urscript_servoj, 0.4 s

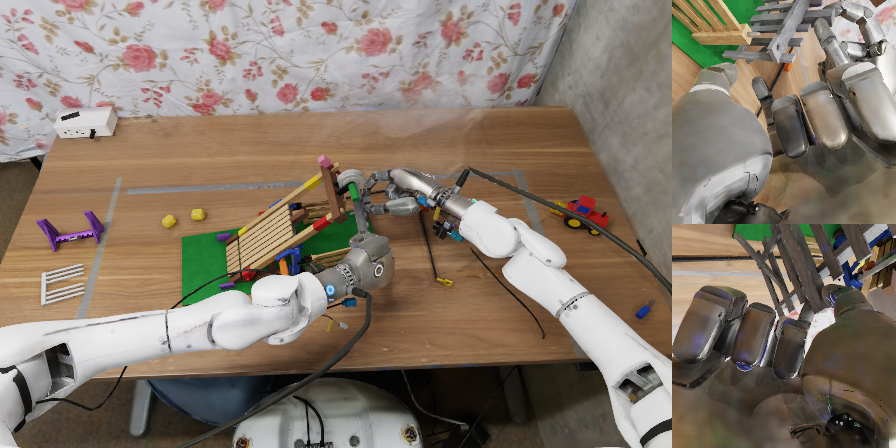R joints -41 -50 -31 -91 -1 11 12, 597 -103 142, 5 75 -66, -100 3 -3, 10, tips -39 -155 235, -39 -174 237, -19 -148 138, 2 -149 134, 22 -157 126. L joints 8 43 89 -118 95 3 -26, 484 -95 97, 76 10 -64, 38 -87 31, 18, tips -69 155 224, -68 180 224, -35 155 127, -17 158 124, 2 165 116. Camera 33 -8 896, 56 -3 -83, -6 -100 0
servoj([-0.7075, -0.8678, -0.5464, -1.5806, -0.0250, 0.1947, 0.2018]) # right
rq_move(227) # right
set_thumb([-0.039, -0.155, 0.235]) # right
set_index([-0.039, -0.174, 0.237]) # right
set_middle([-0.019, -0.148, 0.138]) # right
set_ring([0.002, -0.149, 0.134]) # right
set_little([0.022, -0.157, 0.126]) # right
servoj([0.1386, 0.7426, 1.5574, -2.0650, 1.6614, 0.0548, -0.4468]) # left
rq_move(206) # left
set_thumb([-0.069, 0.155, 0.224]) # left
set_index([-0.068, 0.180, 0.224]) # left
set_middle([-0.035, 0.155, 0.127]) # left
set_ring([-0.017, 0.158, 0.124]) # left
set_little([0.002, 0.165, 0.116]) # left

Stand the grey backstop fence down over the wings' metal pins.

servoj([-0.8096, -0.8697, -0.5228, -1.7399, -0.0864, 0.0274, 0.0588]) # right
rq_move(255) # right
set_middle([-0.019, -0.147, 0.138]) # right
rq_move(200) # left
set_index([-0.068, 0.179, 0.224]) # left
